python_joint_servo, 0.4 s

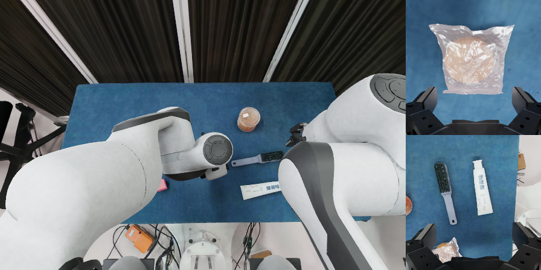R joints 1 -40 1 -153 1 112 45, 329 -239 307, -2 0 -100, -100 0 2, 85. L joints -15 12 -15 -142 50 158 40, 431 -3 83, 29 11 -95, -32 95 1, 85. Camera 198 -4 857, 35 0 -94, -1 -100 0
right.servo_j([0.012, -0.702, 0.014, -2.678, 0.018, 1.961, 0.793])
right.gripper.move(0.085)
left.servo_j([-0.267, 0.210, -0.254, -2.482, 0.881, 2.762, 0.698])
left.gripper.move(0.085)

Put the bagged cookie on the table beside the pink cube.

left.servo_j([-0.276, 0.243, -0.244, -2.462, 0.911, 2.771, 0.667])
